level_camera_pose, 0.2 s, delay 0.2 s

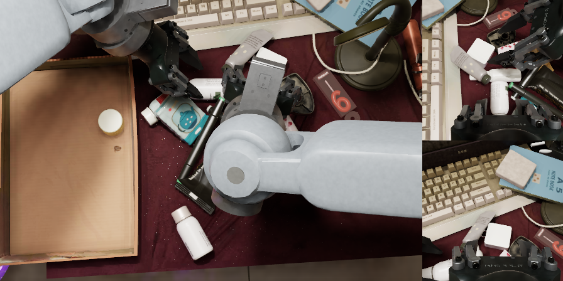R 79 939 270, 15 82 56, 96 0 -27, 65. L -18 947 261, 47 87 -14, 0 -16 -99, 46. Camera 1000, 0 98 18, 100 0 0
R520735318515582556596500473065 L496737315547587486500484401046

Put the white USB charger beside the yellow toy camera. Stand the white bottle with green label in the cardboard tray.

R523736318483575563597500526067 L499744314547587486500484401045
